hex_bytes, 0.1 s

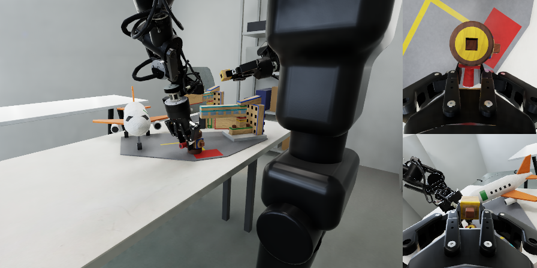R 95 35 833, -95 17 -26, -18 39 90, 32. L -50 257 705, 16 96 21, 77 1 -64, 31. Camera 296, 0 29 96, 100 0 0

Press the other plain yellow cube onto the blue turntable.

800800800800800800FFF800800800808801803FFA
